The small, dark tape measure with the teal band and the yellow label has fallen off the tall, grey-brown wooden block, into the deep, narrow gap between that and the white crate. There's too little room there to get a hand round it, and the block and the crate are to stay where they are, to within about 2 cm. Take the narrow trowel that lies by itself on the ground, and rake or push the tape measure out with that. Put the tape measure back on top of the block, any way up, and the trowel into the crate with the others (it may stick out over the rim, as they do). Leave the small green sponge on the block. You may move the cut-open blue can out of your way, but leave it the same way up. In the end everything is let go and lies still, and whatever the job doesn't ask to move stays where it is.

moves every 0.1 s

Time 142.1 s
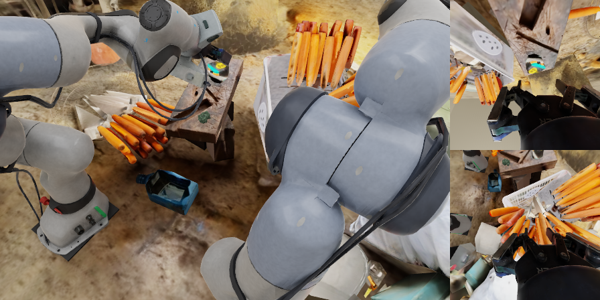C552 R590647415459590517539500592053e541583312 L494657460530574561412497547088e400584339

L492482487
L495493490
L495496491
L496496491
L496496491
L496496491
L496496491
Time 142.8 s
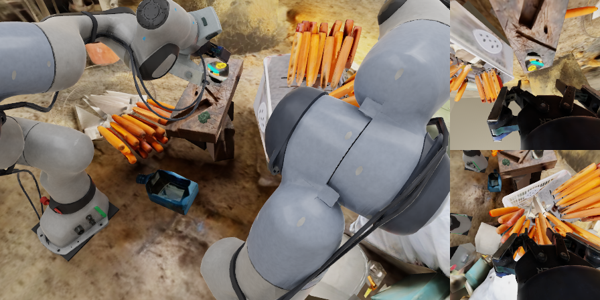C552 R590647415459590517539500592053e541583312 L493655459530573561412496547088e398585336

L496496491
L496495492
L497494493
L497495496
